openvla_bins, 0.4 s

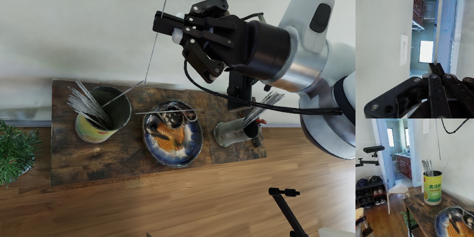R -19 -124 274, -96 -20 -21, -13 95 -29, 4. Camera 769, 49 -23 -84

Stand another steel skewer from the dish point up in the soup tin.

107 129 123 127 126 129 0
